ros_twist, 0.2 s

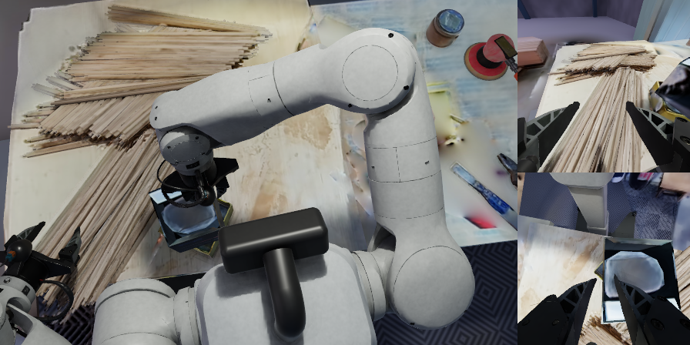R 238 82 196, -23 -6 -97, -12 99 -3, 34. L 250 413 164, 76 -28 -59, -34 -94 0, 82. Camera -2 29 1095, 29 -6 -95, -21 -98 0

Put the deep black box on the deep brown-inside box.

right_twist: {linear: {x: -0.005, y: -0.001, z: -0.025}, angular: {x: 0.00, y: 0.00, z: 0.00}}
right_gripper: {position: 0.034}
left_twist: {linear: {x: 0.000, y: 0.000, z: 0.000}, angular: {x: 0.00, y: 0.00, z: 0.00}}
left_gripper: {position: 0.082}
